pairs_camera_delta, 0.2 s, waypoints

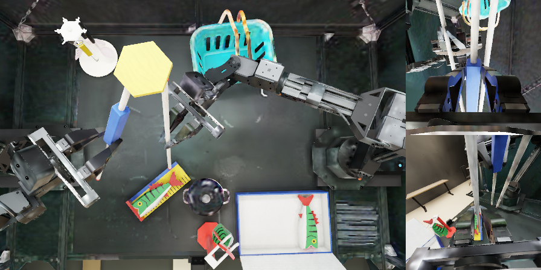R -71 8 566, -69 73 3, -71 -68 20, 8. L -167 4 488, 71 -57 41, -64 -76 7, 20. Camera 888, 1 -9 -100

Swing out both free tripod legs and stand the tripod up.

R: position x=+32 y=-6 z=+3 rotation rx=+2.0 ry=+6.1 rz=-2.0 grip=-5 | L: position x=-1 y=-1 z=-1 rotation rx=-0.1 ry=+0.3 rz=-0.1 grip=-20
